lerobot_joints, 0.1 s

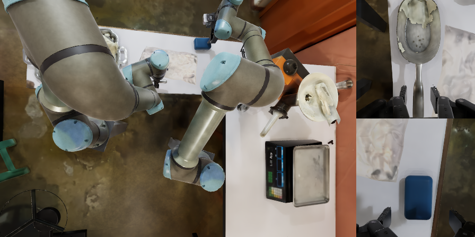R joints 92 -38 74 -125 -90 68, 745 -124 139, 0 1 -100, 91 41 0, 87. L joints 45 -62 135 -163 -91 30, 384 82 100, 0 0 -100, 96 27 0, 40. Camera 137 41 1051, 7 -16 -98, 32 -93 18
{"right_j1.pos": 91.7, "right_j2.pos": -38.4, "right_j3.pos": 73.6, "right_j4.pos": -125.3, "right_j5.pos": -90.3, "right_j6.pos": 68.4, "right_grip.pos": 100, "left_j1.pos": 44.8, "left_j2.pos": -61.7, "left_j3.pos": 134.7, "left_j4.pos": -163.4, "left_j5.pos": -90.8, "left_j6.pos": 29.7, "left_grip.pos": 45}

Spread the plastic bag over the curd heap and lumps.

{"right_j1.pos": 91.7, "right_j2.pos": -38.4, "right_j3.pos": 73.6, "right_j4.pos": -125.3, "right_j5.pos": -90.3, "right_j6.pos": 68.4, "right_grip.pos": 100, "left_j1.pos": 44.7, "left_j2.pos": -64.3, "left_j3.pos": 134.8, "left_j4.pos": -160.8, "left_j5.pos": -90.8, "left_j6.pos": 29.6, "left_grip.pos": 37}
